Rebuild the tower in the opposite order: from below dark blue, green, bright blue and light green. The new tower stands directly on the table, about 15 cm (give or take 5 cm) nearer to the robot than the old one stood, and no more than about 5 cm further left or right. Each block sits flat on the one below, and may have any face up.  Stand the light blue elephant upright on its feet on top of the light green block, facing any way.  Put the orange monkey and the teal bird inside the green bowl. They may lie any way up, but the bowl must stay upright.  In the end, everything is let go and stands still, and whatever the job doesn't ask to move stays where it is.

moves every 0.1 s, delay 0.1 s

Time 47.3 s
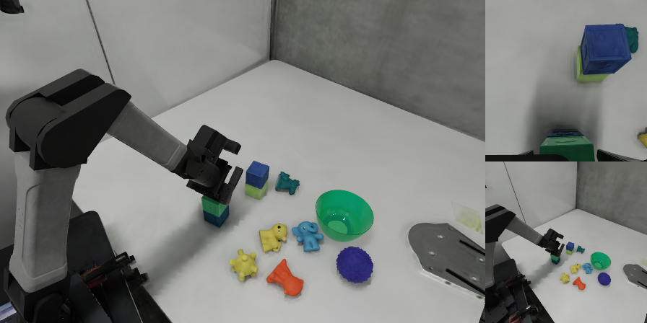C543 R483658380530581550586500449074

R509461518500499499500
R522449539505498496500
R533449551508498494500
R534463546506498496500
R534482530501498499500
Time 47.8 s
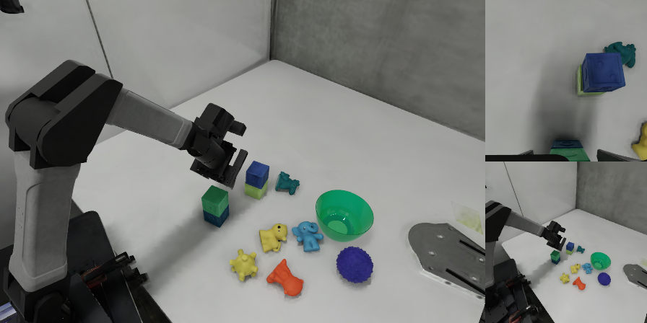C543 R487647388529582550587500450074

R534492516499497500500
R527493509500497499500
R531489505502497499500
R529488503502497499500
R528489503502496500500
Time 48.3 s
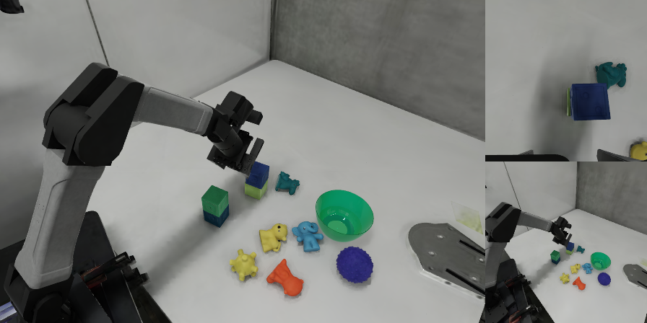C543 R498646394528583547587498451074

R523491502502496500500
R519494505502496500500
R515496507502497500500
R512498507502497500500
R511498506502497500500
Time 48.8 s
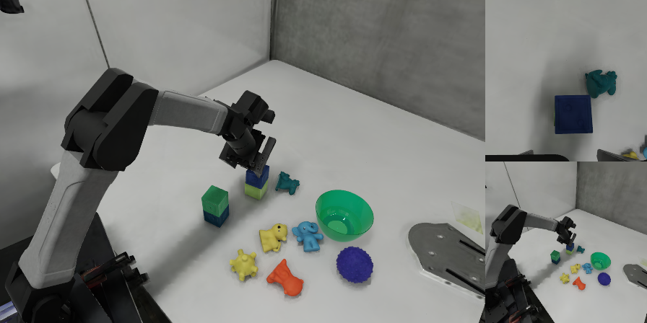C543 R504646395528584548588498452074

R512498505502497500500
R513497505
R512496505
R510495504
R507493503
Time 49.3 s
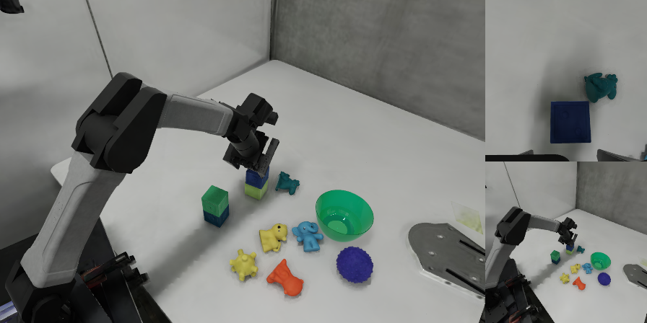C543 R507648396527584548588498453074

R506493502
R506492502
R506492502
R506493502
R503496501
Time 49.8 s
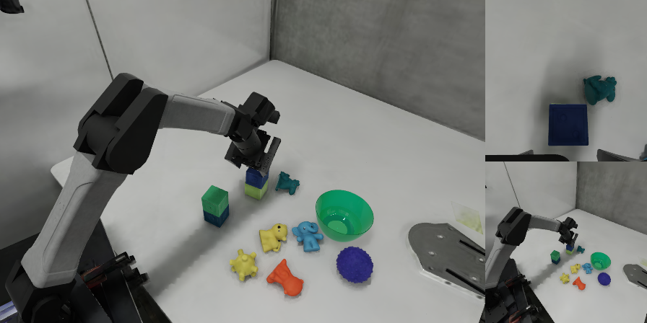C543 R508647396526583549589499454074

hold
hold
hold
hold
R503510505
R507519511
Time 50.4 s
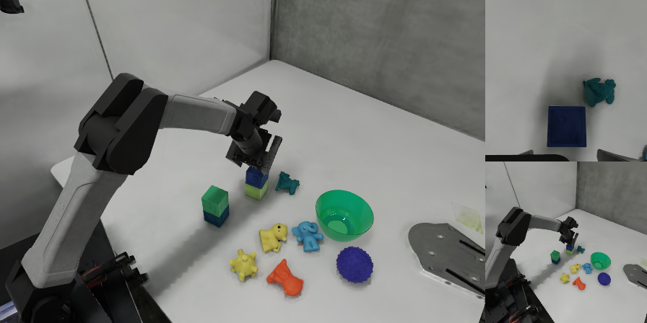C543 R509646397526583550589499455074

R508529515
R508533517
R508526516
R508517515
R505505512
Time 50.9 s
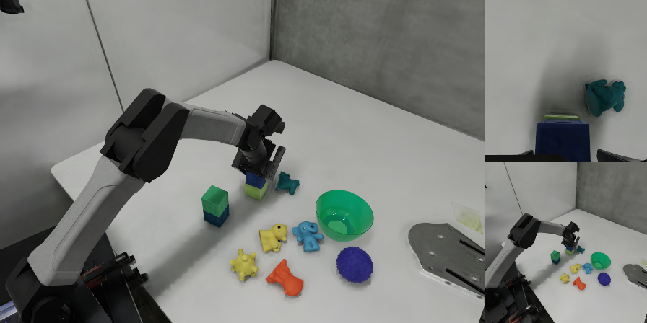C543 R512659401524584548589500455074

R503498510
R501495508502501498487
R500496507501501498487
R499498506
R499498506
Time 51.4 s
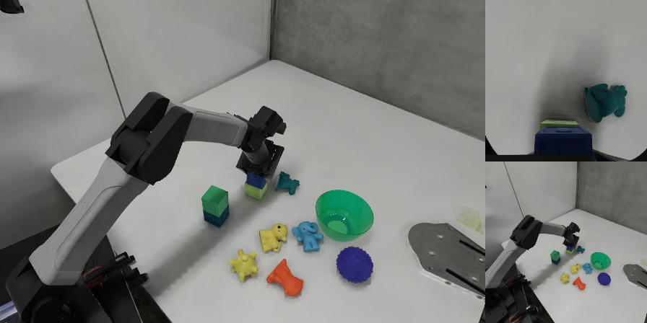C543 R513660402525584549589500455060

R500498505
R500499502
hold
R502500499
R501500498500501500460
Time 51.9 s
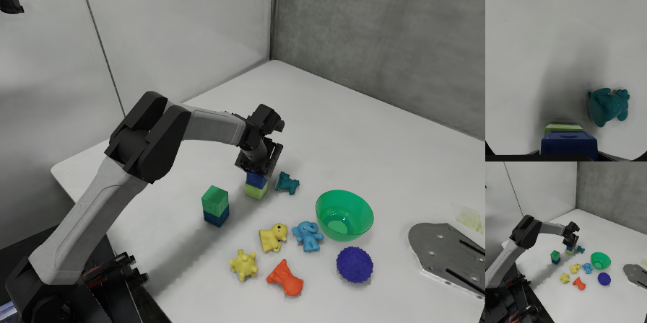C543 R513659404526583550589500455060

R501500499500500500460
R500500499500500500460
R500500499500500500460
R500501499500500500460
R500501499500500500460
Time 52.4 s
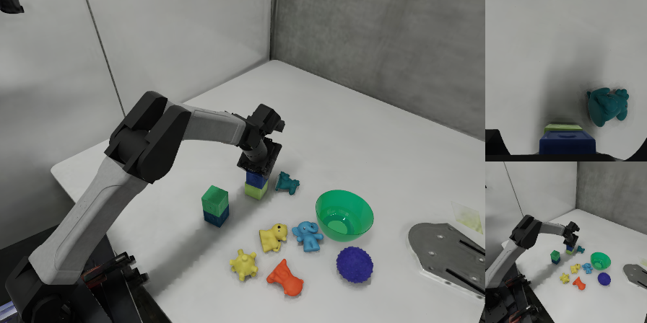C543 R513659404526583550589500454047

R499487498
R497474496
R490455491
R484436486
R478423483503501498490
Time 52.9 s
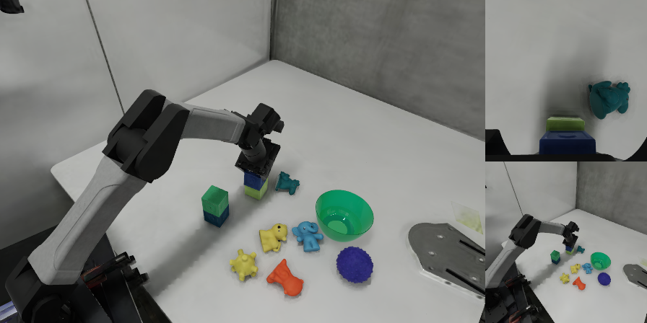C543 R510657401523585547589501454047

R474417482504501496490
R468423478504501497490
R462434475503501498490
R460444472
R460449471
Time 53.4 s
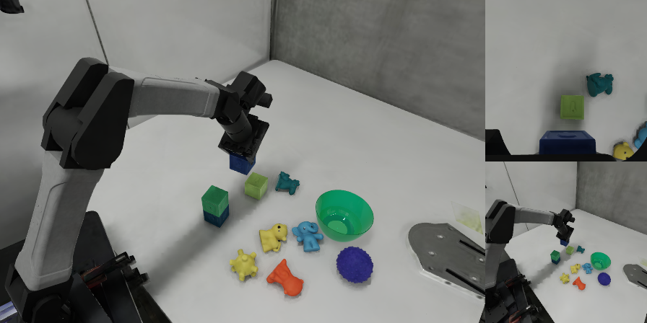C543 R500632392526583549588500453047

R463458472
R466466474501501499490
R470487477
R472506479500502500490
R480522484
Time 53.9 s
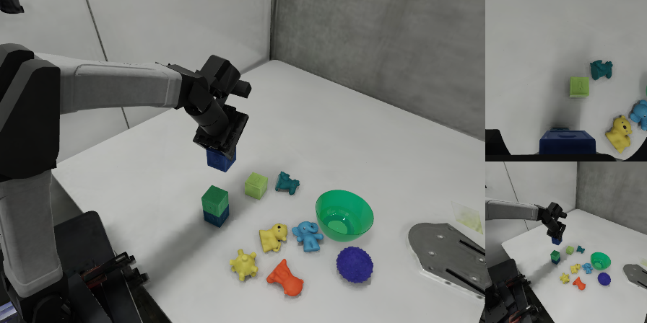C543 R488621382527583549588500453047

R485528488
R491515492
R493513495
R495513498
R494517497
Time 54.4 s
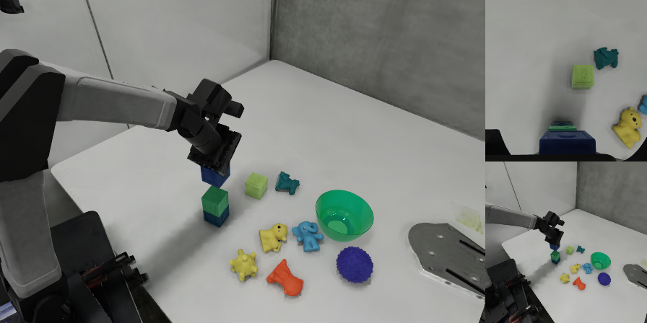C543 R485631380528583549587499451047

R492517495
R493518496
R493518496
R493517496
R492516495498500502490
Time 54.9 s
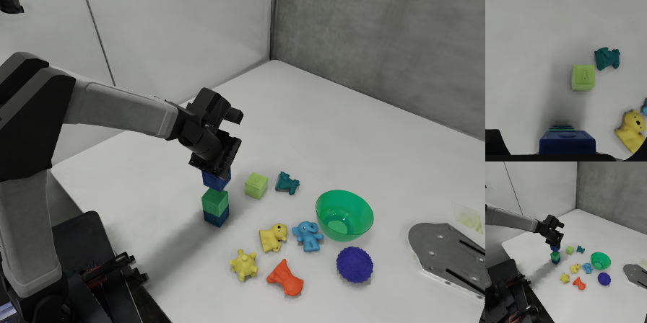C543 R485636380529582550587499451047

R493515496
R493515495
R493515495
R492512495
R493509495
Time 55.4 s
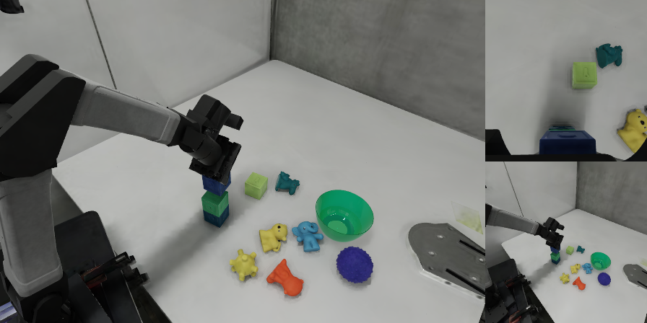C543 R485639380529582550587499451047

R493507496
R494506496
R493506496
R493506496
R495505497
R497502499
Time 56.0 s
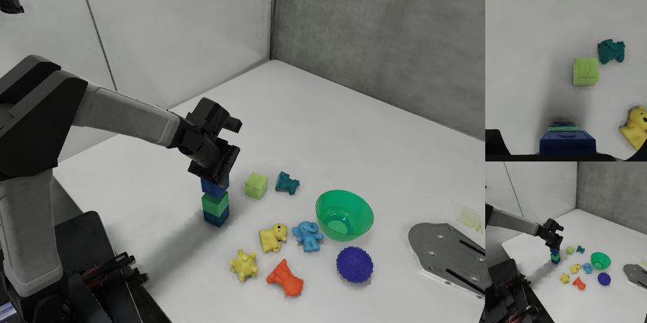C543 R484641379528583549587499451047

hold
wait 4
R499506499
R498512499
R498515499
R498515499
